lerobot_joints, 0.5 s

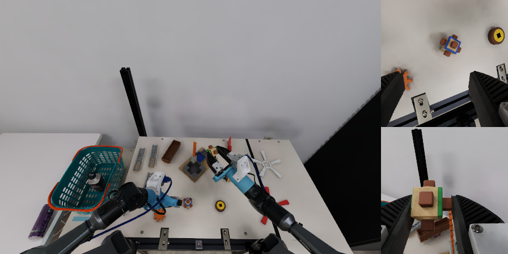R joints 28 58 -31 -18 -28 22, 301 -75 312, 78 62 7, 62 -78 -9, 43. L joints -46 56 -48 -6 60 -31, 150 107 157, 26 -38 -89, -24 -91 32, 76. Camera -87 36 853, 70 -2 -71, 1 -100 3
{"right_j1.pos": 28.3, "right_j2.pos": 57.8, "right_j3.pos": -30.6, "right_j4.pos": -18.2, "right_j5.pos": -28.2, "right_j6.pos": 21.6, "right_grip.pos": 45, "left_j1.pos": -45.8, "left_j2.pos": 55.9, "left_j3.pos": -47.5, "left_j4.pos": -5.6, "left_j5.pos": 60.0, "left_j6.pos": -31.3, "left_grip.pos": 80}

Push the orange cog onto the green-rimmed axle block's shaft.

{"right_j1.pos": 28.5, "right_j2.pos": 58.3, "right_j3.pos": -30.5, "right_j4.pos": -18.1, "right_j5.pos": -28.0, "right_j6.pos": 21.7, "right_grip.pos": 0, "left_j1.pos": -52.7, "left_j2.pos": 57.1, "left_j3.pos": -37.9, "left_j4.pos": 5.0, "left_j5.pos": 59.1, "left_j6.pos": -42.9, "left_grip.pos": 80}
